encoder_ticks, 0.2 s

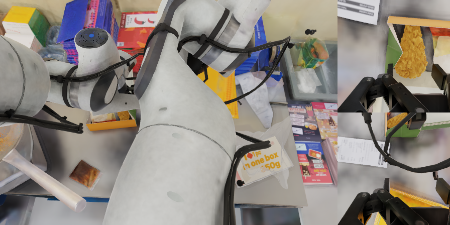R joints -84 -55 91 -119 81 95 58, 503 -7 178, -7 40 -91, 99 15 -1, 73. L joints -29 14 14 -138 -5 154 -26, 492 178 58, 4 0 -100, -22 98 -1, 61. Camera 152 3 753, 41 1 -91, 4 -100 1
1092,1418,3087,695,2966,3134,2711,73,1718,2209,2202,479,1996,3799,1756,61

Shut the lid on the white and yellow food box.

1092,1418,3087,695,2966,3134,2711,73,1706,2122,2222,469,2049,3728,1719,61
